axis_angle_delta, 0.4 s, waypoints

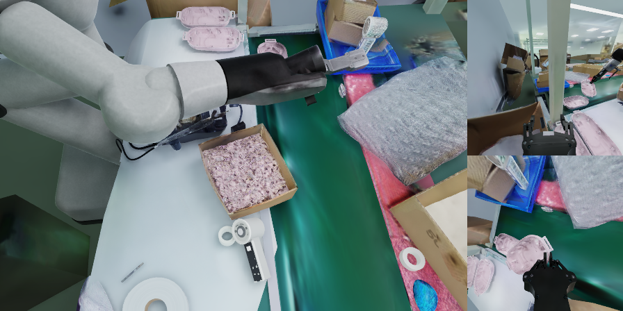R 610 -160 79, 30 40 -86, 25 -91 -34, 6. L 366 320 166, 93 -28 -24, -29 -96 0, 69. Camera 366 -714 790, 3 46 -89, 100 -7 -1

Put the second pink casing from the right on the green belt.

right position: 0.9 -9.7 -5.2; rotation: 0.11 0.33 -0.94 26.8; gripper: 0.0
